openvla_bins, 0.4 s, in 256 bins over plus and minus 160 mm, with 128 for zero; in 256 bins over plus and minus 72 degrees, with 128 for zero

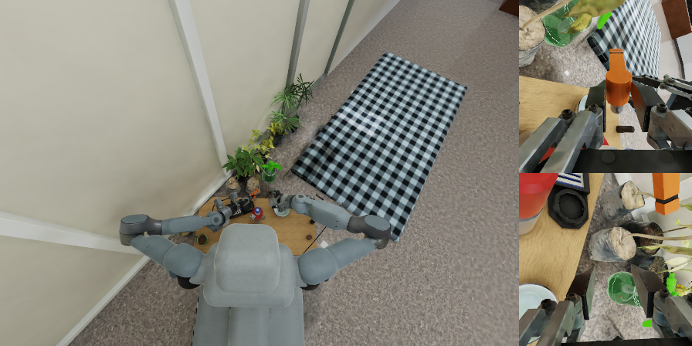R 62 143 1334, -51 -7 86, -25 -94 -22, 39. L -45 142 1283, 67 -35 66, 60 -28 -75, 24. Camera 1557, 2 -42 -91

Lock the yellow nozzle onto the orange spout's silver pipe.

199 144 166 105 136 149 99 127 117 99 99 155 93 0
